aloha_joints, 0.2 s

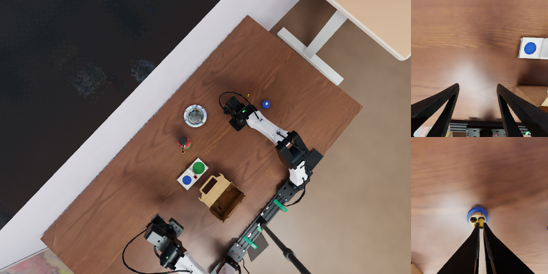R joints -6 122 88 -53 -1 -1, 409 -296 45, 6 -1 -100, -9 -100 0, 8. L joints 5 89 78 -64 1 6, 328 284 183, 25 1 -97, -1 -100 -1, 62. Camera 358 -5 1345, 10 -9 -99, -75 -66 -1
[0.093, 1.555, 1.363, -1.123, 0.021, 0.112, 0.65, -0.097, 2.128, 1.543, -0.929, -0.014, -0.022, 0.08]

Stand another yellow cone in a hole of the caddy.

[0.093, 1.555, 1.363, -1.123, 0.021, 0.112, 0.64, -0.097, 2.161, 1.550, -0.920, -0.020, -0.022, 0.03]
